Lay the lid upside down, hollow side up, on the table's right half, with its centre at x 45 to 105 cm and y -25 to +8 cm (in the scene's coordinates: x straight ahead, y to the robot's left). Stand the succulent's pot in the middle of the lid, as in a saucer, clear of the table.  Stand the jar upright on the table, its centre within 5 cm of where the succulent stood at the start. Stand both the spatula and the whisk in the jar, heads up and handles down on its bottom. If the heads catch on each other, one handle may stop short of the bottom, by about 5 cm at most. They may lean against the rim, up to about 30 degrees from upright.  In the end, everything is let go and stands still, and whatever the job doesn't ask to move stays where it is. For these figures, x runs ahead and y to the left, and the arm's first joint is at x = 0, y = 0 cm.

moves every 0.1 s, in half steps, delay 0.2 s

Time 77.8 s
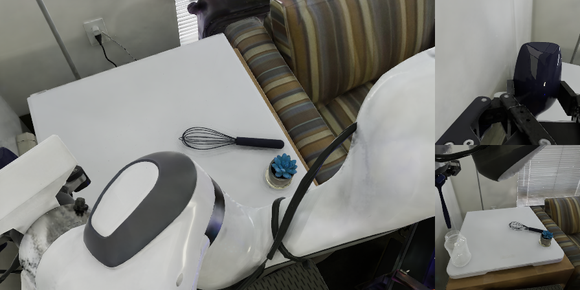C561 R430619304433546559569509571053e583557288

R499516496497496495490
R499512498
R499508498
hold
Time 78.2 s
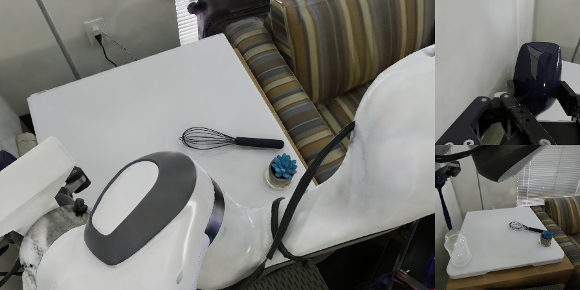C561 R429620303433547558568508573053e583557289

hold
hold
hold
hold
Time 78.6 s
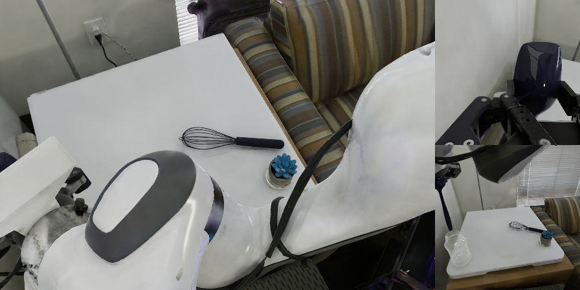C561 R429621303433548557568507573053e583557289

hold
R502504501
R502508501
R502524499
R503540497
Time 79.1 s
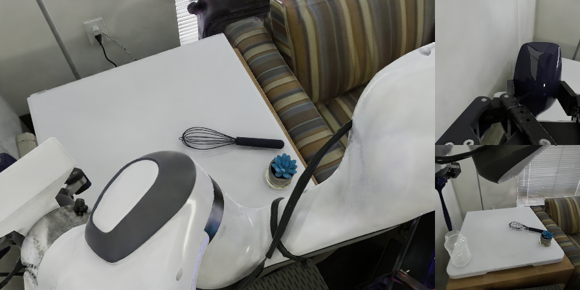C561 R429621303433548557568508573053e583557289

R503558495
R504568493
R503580490
R501588490502502507490
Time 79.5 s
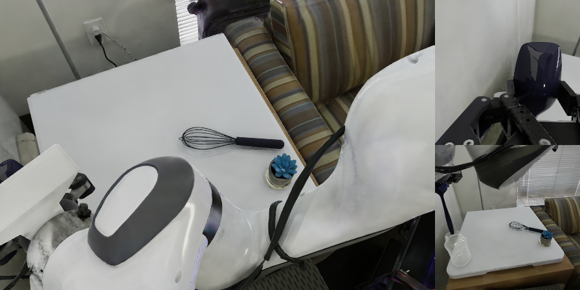C561 R430627302434550556568507573053e582559289

R501580490502502507490
R499582489504502507490
R496580491504502507490
R496570493504500509490
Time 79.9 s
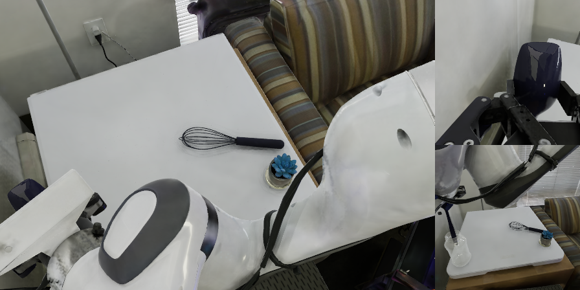C561 R431640301435551556568506573053e579563289

R494572492504500509490
R491566494504500509490
R488560493504500509490
R485546494504500509490
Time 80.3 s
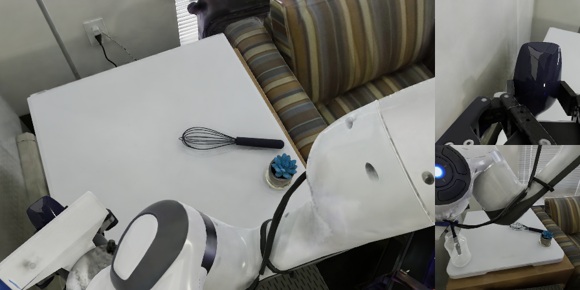C561 R432653299436552556568506573053e576568288

R483536495503500511490
R482526497503500511490
R482520497505500512490
R482514497505500512490
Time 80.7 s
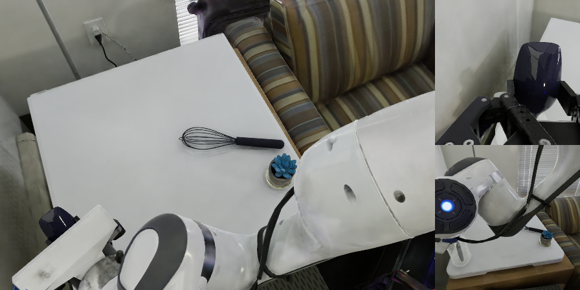C561 R433663298436552556569506572053e574573287

R484510498505500512490
R484508498504500509490
R484508498504500509490
R484508498504500509490
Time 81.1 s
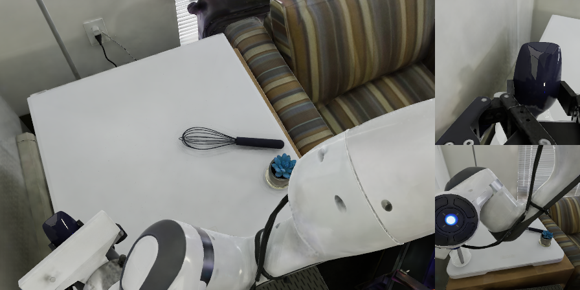C561 R433666298436552556569506572053e573575287

R486506498504500509490
R486502498506500510490
R485496500505500512490
R485494500505500512490
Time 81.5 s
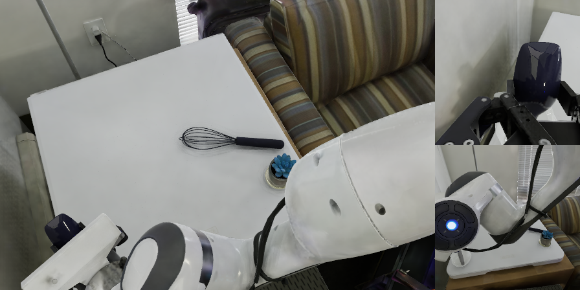C561 R433669298436552556569506572053e572576287

R485494500503500511490
R485494500504500509490
R488496499504500507490
R492496498503500505490
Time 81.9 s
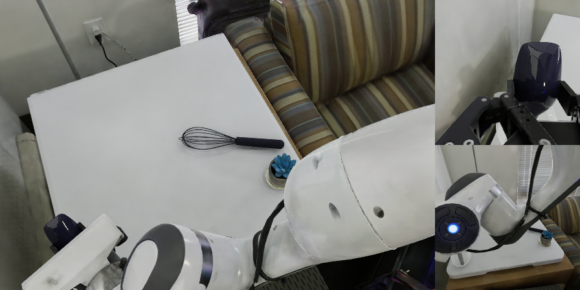C561 R432668298435551557568507573053e572577286

R496498499
hold
hold
R501498504
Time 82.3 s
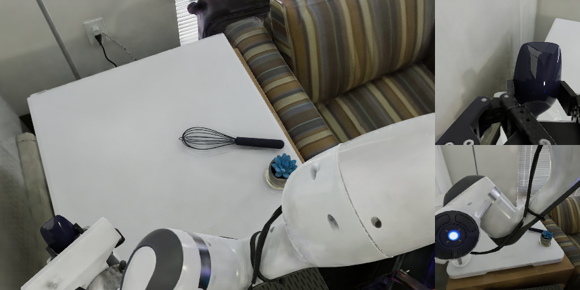C561 R431668297433548557568508573053e572578285

R503498503
R501498502
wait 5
R502500501500500500523
R502500501500500500523
R502500501500500500523
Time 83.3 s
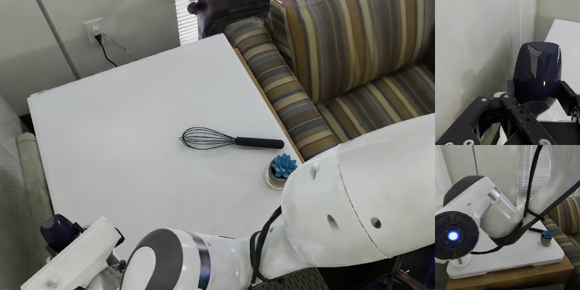C561 R431668297433548557568507573053e572578285

R502500501500500500516
R502500501500500500507
hold
hold
